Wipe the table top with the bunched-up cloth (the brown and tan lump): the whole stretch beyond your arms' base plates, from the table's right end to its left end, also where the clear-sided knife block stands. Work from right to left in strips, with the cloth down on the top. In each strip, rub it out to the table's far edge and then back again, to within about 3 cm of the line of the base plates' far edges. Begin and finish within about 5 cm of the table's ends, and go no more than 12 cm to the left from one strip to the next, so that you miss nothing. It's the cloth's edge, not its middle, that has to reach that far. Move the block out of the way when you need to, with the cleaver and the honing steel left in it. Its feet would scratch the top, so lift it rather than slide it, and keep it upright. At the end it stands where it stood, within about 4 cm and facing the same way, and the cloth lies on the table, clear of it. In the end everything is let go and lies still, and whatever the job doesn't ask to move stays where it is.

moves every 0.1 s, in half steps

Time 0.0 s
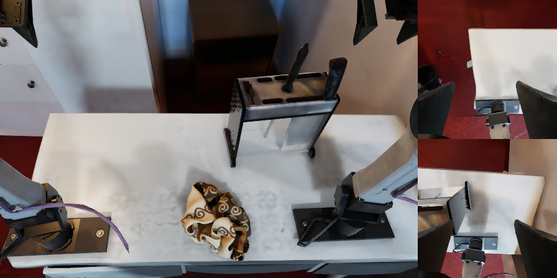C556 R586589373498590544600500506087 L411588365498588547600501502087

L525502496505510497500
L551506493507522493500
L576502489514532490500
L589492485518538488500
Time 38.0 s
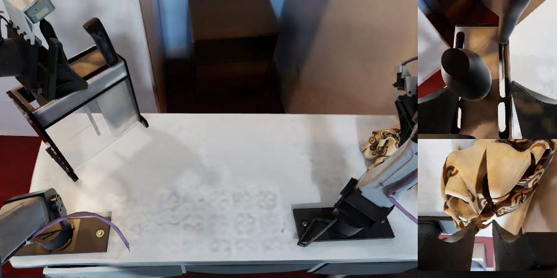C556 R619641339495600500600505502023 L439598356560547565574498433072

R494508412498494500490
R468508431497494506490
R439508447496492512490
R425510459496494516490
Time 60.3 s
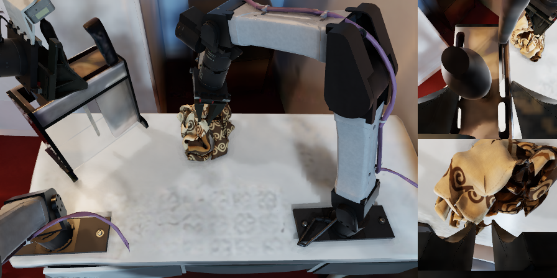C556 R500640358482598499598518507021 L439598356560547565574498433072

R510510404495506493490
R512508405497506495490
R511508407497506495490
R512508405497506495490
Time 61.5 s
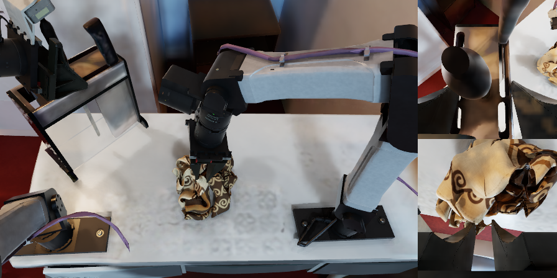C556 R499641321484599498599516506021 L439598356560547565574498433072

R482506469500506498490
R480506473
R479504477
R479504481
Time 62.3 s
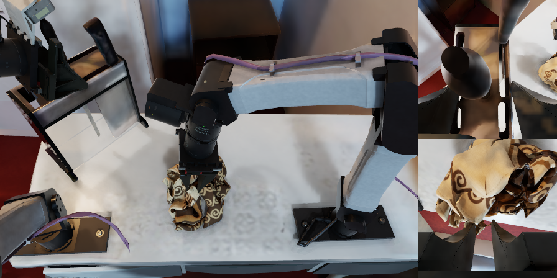C556 R495641316484599498599516506021 L439598356560547565574498433072

R489504492
R493504495
R495504495
R495506495
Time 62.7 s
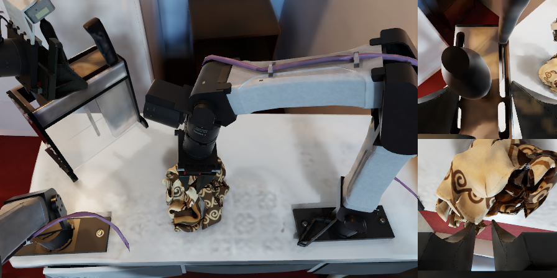C556 R494641315484599498599516505021 L439598356560547565574498433072

R500500500500500500490
hold
hold
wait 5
R500496498500500500540
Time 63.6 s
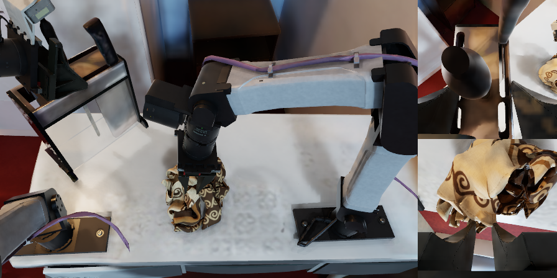C556 R494641315484599498599516505025 L439598356560547565574498433072

R502490498500500500540
R504470499500500500540
R508448501500500500529
R503418505501500504523
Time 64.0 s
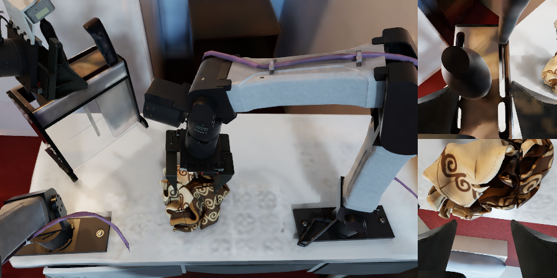C556 R497638315489599497599511505082 L439598356560547565574498433072

R501396504503500508510
R497416504502500512500
R493444503504500515500
R498466502503500510500
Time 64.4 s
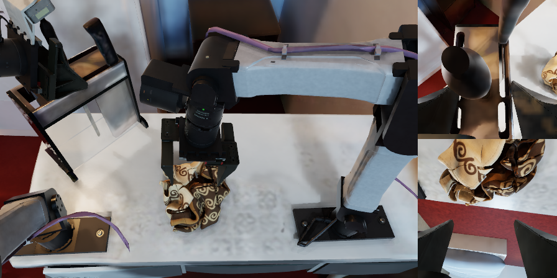C556 R497630315488599497599512506087 L439598356560547565574498433072

R500470502503500508500
R500470502503500508500
R500470502503500508500
R498474502503500508500
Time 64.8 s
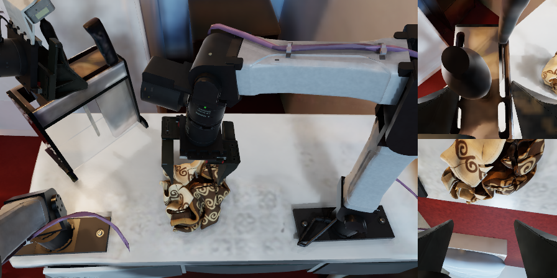C556 R497628315486599497599514506087 L439598356560547565574498433072

R500482502501500506500
R500492502
hold
hold
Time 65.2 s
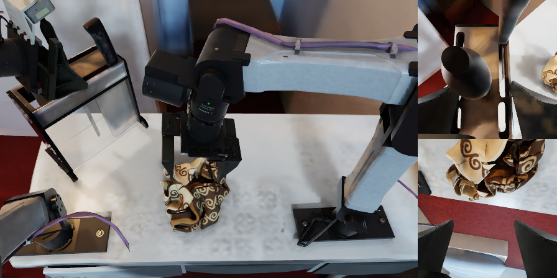C556 R497626315484599498599516506087 L439598356560547565574498433072

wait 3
R515496524502502500500
R531492551
R541488565504500503500
R547486565506496503500
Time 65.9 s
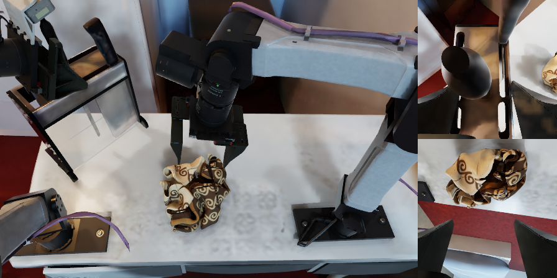C556 R500624324483598500598517503087 L439598356560547565574498433072

R550490562506494501500
R552494558504494499500
R554496558504494499500 L512492502500508500490
R556496557504492501500 L526486502502514500490
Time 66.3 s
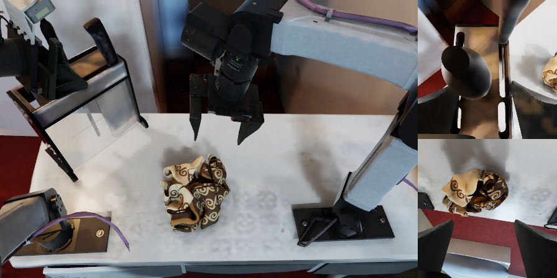C556 R508621336481598504598519502087 L440598356561548564573498432072

R557494553504492501500 L534480505502518500490
R562496549504492499500 L548474507504526501490
R564498546504492499500 L553472512506530501490
R564498546504492499500 L557478512506532501490
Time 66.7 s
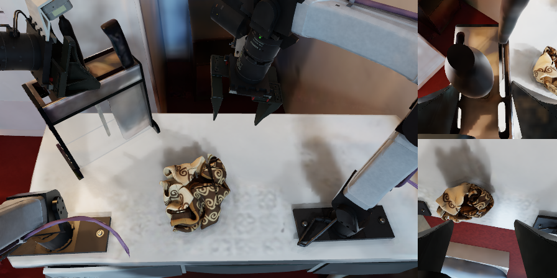C556 R518619347480598508598520502087 L447598356569549554563496422072

R569498540504492499500 L566480518508532501490
R571498537504492499500 L574478523510532501490
R570498534504492499500 L575474523510530499490
R573502529505490497500 L574474523506524499490
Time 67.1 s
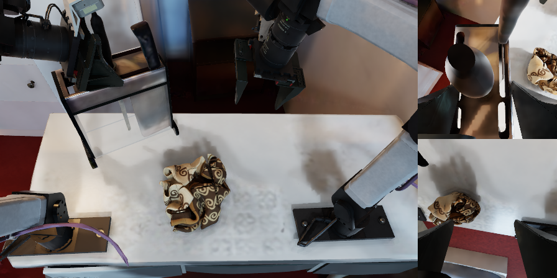C556 R530616355480597512598520502087 L460598359578548540546499411072

R575504527505490497500 L575476525504522499490
R575504523505492497500 L573476527504520501490
R578506517503492496500 L575476527506520499490
R581508514503492494500 L575474527508518499490
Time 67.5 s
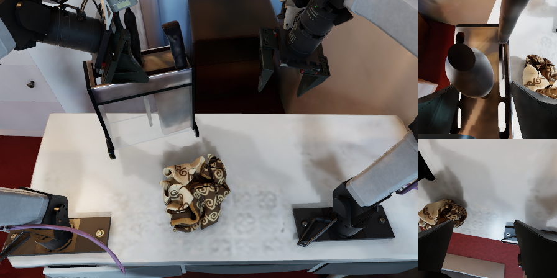C556 R543614362481596518598519503087 L473598363584548527532498405072

R579510511501492494500 L575472527508518499490
R580512506501492494500 L575468525508516499490
R581512502501492494500 L577468527508516497490
R579512499503490494500 L577466527508516497490
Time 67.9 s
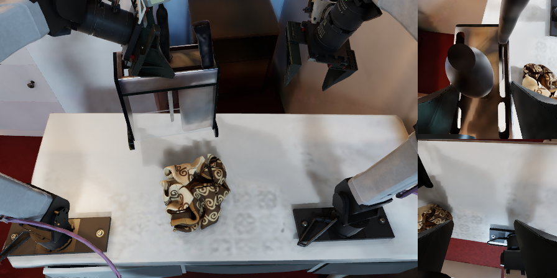C556 R557613365484596522599516502087 L486598366586548517520498402072

R579512495503490494500 L579466526508514497490
R580514489501490494500 L582464522510514497490
R579514487501492494500 L580462520511512495490
R577514483501492494500 L580460520511510495490
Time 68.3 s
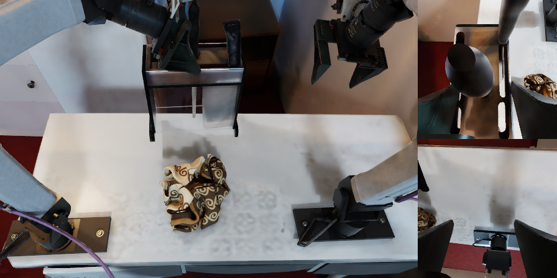C556 R572612366487595527599513502087 L500598368587548507509498400072

R576514479501492494500 L580460520511510495490
R574516476501490494500 L578460519511508495490
R573516472499490492500 L579458513511506495490
R573516468499490492500 L581456512511504494490
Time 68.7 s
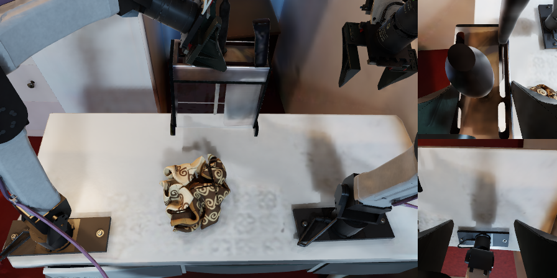C556 R586611363492595531600507501087 L514597370588548501501499400072

R570518466499492492500 L579454509511504494490
R568518463499492492500 L582452504511500494490
R566518463499490492500 L583450500511496494490
R559518466499490494500 L577450497511492494490
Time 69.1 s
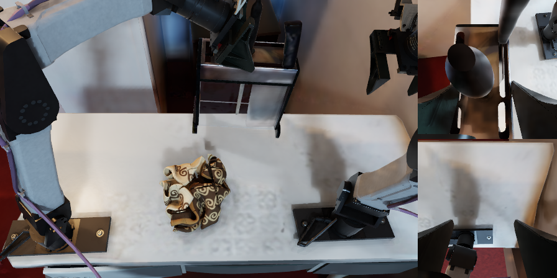C556 R600610358499594534600501500087 L528597369588548497497500400072

R533520479498490498500 L574446489511486492490
R508520489496490501500 L573444484511478492490
R493520495495492505500 L563442485511474492490
R490520497495494505500 L556442478510464489490
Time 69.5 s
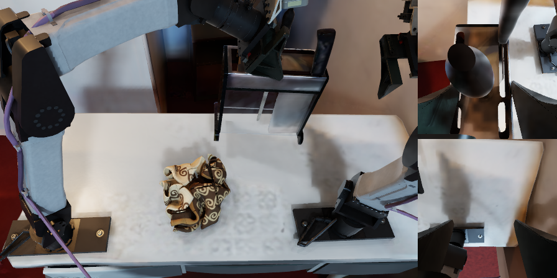C556 R603610356501594534600498504087 L541597363588547500499501400072

R490520497495496507500 L551444471510454487490
R490520497495498507500 L530468486510456489490
R492516499497498506500 L502500498507464495490
R496512499 L478516513504470499490
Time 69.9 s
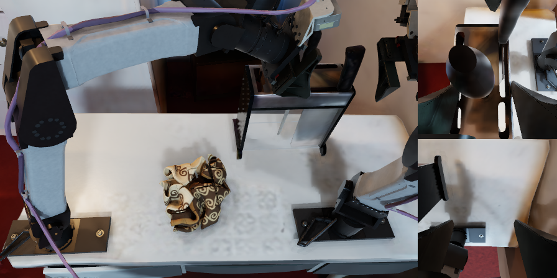C556 R602612356498594533600500505087 L551602355588547505506499400072

R498506500 L469504530511472495490
L470494538515472496490
L467504536512474504490
L461524531504474513490
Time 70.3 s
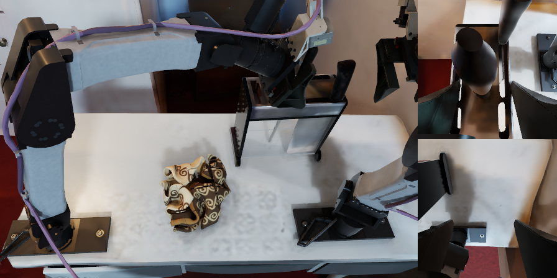C556 R602612356497595533600501505087 L551608356588547508509500400072

L458552528501474518490
L452582527498474526490
L449602529495472532490
L450600527495472532514
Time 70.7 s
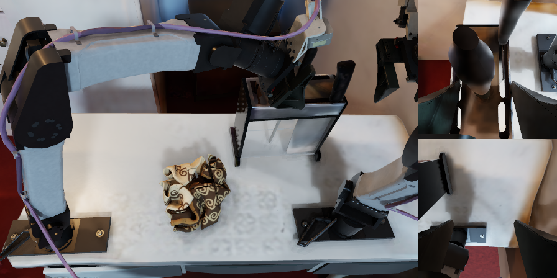C556 R602613356497595533600501505087 L551608355589546508508500400073

L452600525495472532500
L452584525495472532500
L455568534495472532492
L452536536497472532504
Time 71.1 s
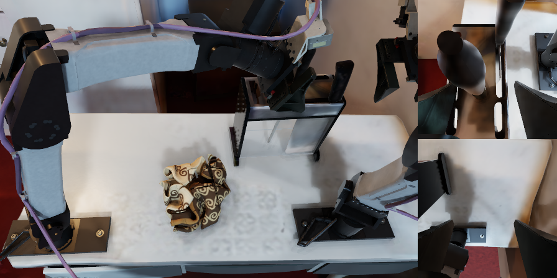C556 R602612356497594533600501505087 L549608354587548507509499400081

L452506538498472530506
L462494539501474522506
L444498536504476515500
L417516526502480514500
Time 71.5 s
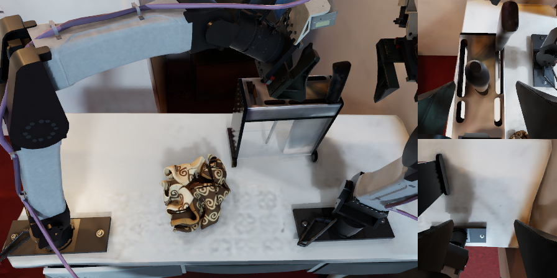C556 R602612356497594533600501505087 L546598355587549508510498401086

L408528519500482516500
L404530510500486514500
L410544505500488516500
L416556506499488518500
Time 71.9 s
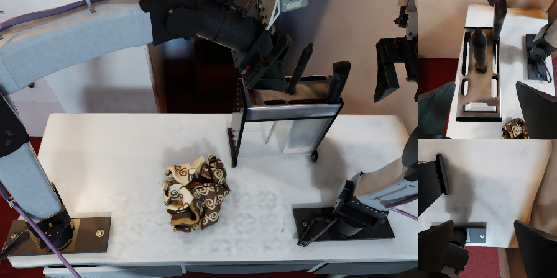C556 R602612356497594533600501505087 L535591352590543508509498400086

L435562513499488518500
L443564516499488520500
L445568518497486520500
L447570519497484522500
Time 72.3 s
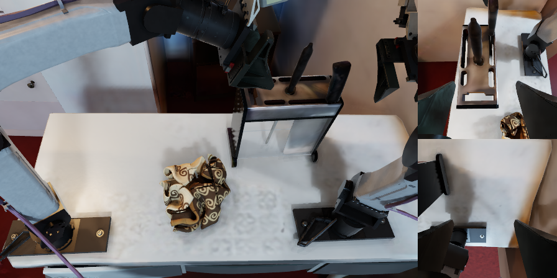C556 R602612356497594533600501505087 L529588351591540505507499400086

L449568519497484522500
L455570520499484522500
L456574522497484522500
L458578522497484524500
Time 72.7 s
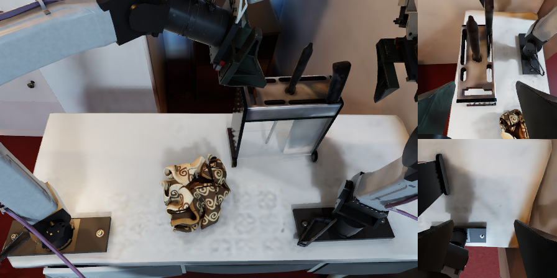C556 R602612356497594533600501505087 L526585350592538504505499400086

L458576522497484524500
L460576523497482524500
L464578523497482524500
L468582526494482525500
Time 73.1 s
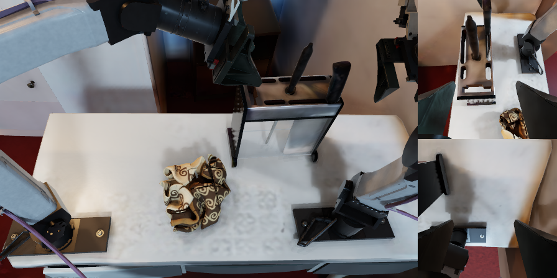C556 R602612356497594533600501505087 L524584349593537504504500400086

L472586528494480525500
L474588529494480525500
L474588529494480527500
L476584529496480526500
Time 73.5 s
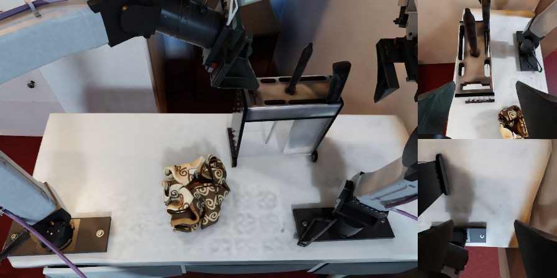C556 R602612356497594533600501505087 L523587349592539503504498400086

L479570531499480522500
L484552530499482518500
L488532527502484512500
L495522521503488508500
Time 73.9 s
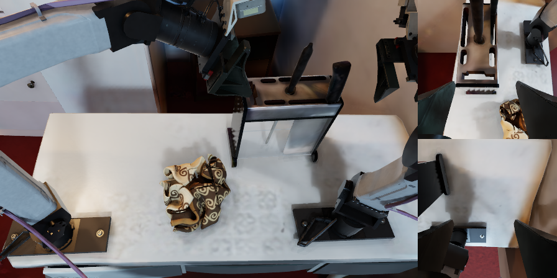C556 R602612356497594533600501505087 L521593351589545508510498400086

L498516514501492506500
L501510508
L501508504
L502506500
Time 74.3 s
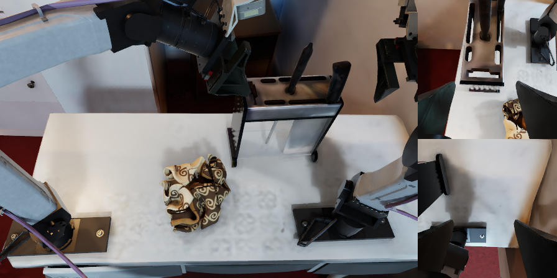C556 R602612356497594533600501505087 L520594352588547511513499401086

L502506498
hold
hold
hold
L492506485493492505500
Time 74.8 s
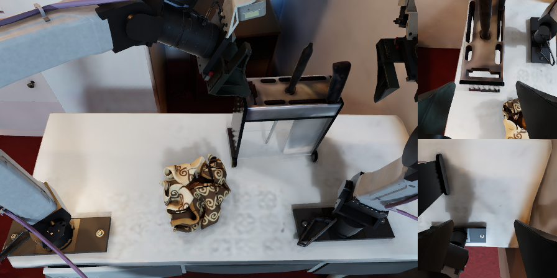C556 R602612356497594533600501505087 L520595352587548511513499401086

L482514473488480510500
L471518463484468514500
L464508454484460514500
L458496454484454512500
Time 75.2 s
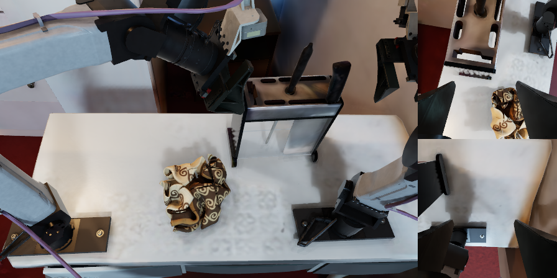C556 R602612356497594533600501505087 L516602346579559516526492404086

L458494458484450512500
L457502459482448514500
L461508464482446514500
L462512466484446512500
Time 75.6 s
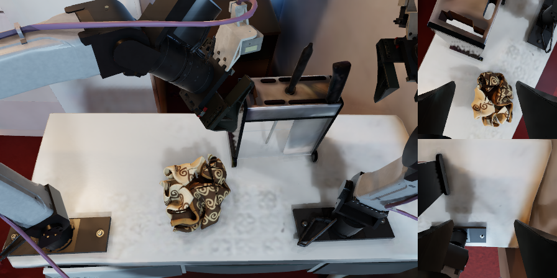C556 R602612356497594533600501505087 L510606338566571525546488412086

L464512469484446512500
L466512473484444512500
L471510478484444510500
L481508481487444508500
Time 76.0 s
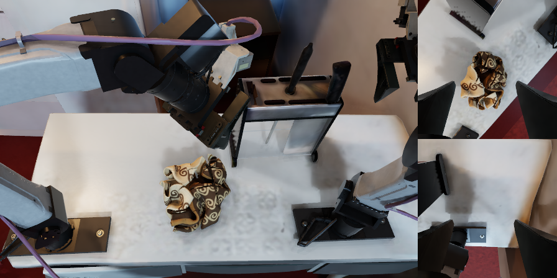C556 R602612356497594533600501505087 L503611331549582531567488427086

L488508484486444510500
L496510487486446510500
L501508490487446506500
L502508488487446506500
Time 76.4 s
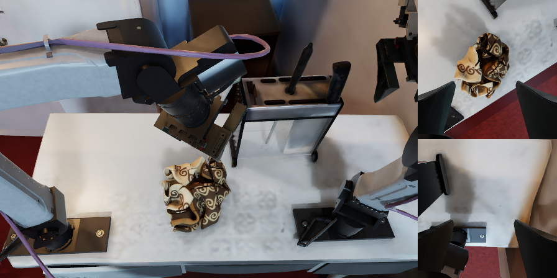C556 R602613356497594533600501505087 L499618327529591531584492446086

L504510486487446506500
L506512487489448506500
L508514487489448506500
L508516485489448506500
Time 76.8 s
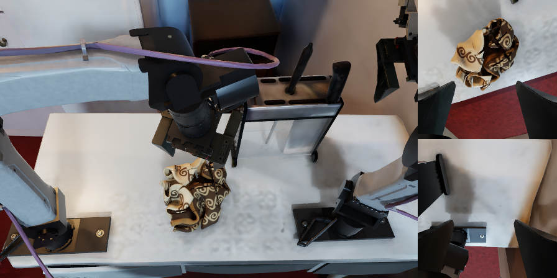C556 R602613356497594533600501505087 L497623324510596527595499467086

L510516485489450506500
L512506490494462501500
L515502492496466497500
L514498490494470497500
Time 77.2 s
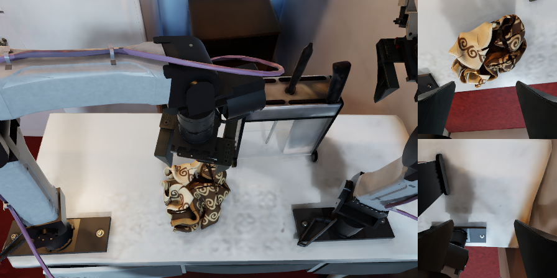C556 R602613356497594533600501505087 L496627322499597523599505486086

L512500488494474499500
L514502488494476499500
L515498492496482497500
L515496492496482497500
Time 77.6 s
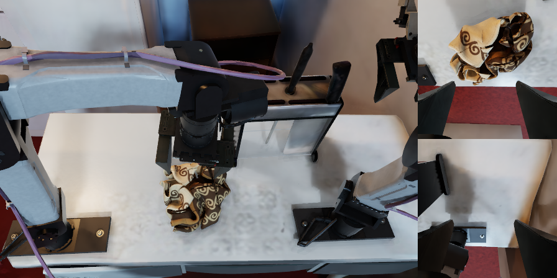C556 R602613356497594533600501505087 L495630320493598519600508495086

L514498490496482497500
L514500490494480499500
L513498492496484497500
L515494496499490496500
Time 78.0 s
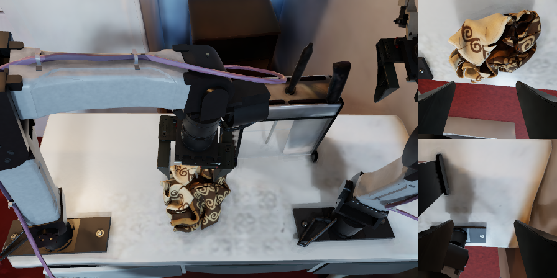C556 R602613356497594533600501505087 L495632319489598516599511502086

L514488498501494494500
L514488500501494494500
L514488500501496494500
L514488500501496494500
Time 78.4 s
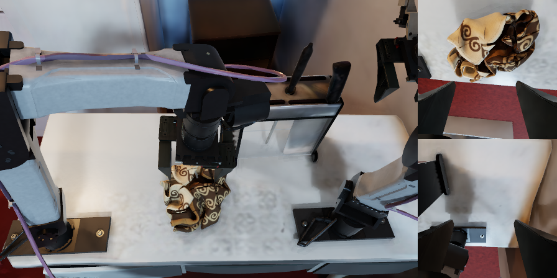C556 R602613356497594533600501505087 L495631319490598516599510503086

L510490499
L506494499
L504496499
hold
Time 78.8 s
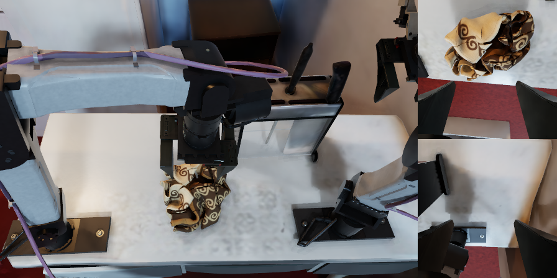C556 R602613356497594533600501505087 L497630319491598516600508505086

hold
hold
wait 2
L492526503490500499500
L483554506482498499500
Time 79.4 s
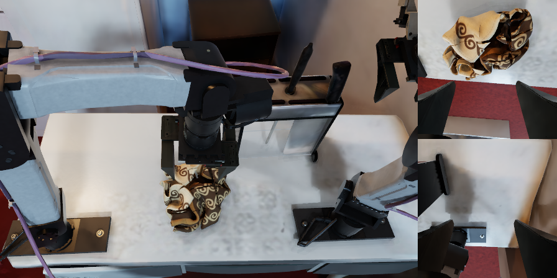C556 R602613356497594533600501505087 L497631319492599514600507505086

L478556501481500503500
L469562502479502505500
L476562501480504501500
L470566500477504505500
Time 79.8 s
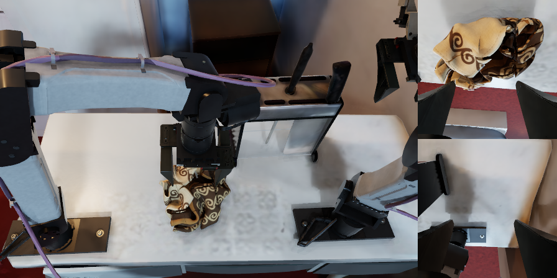C556 R602613356497594533600501505087 L495640320493600505600507506086

L472552498483504506500
L476550499489504505500
L476558501495504507500
L473562504497502510500
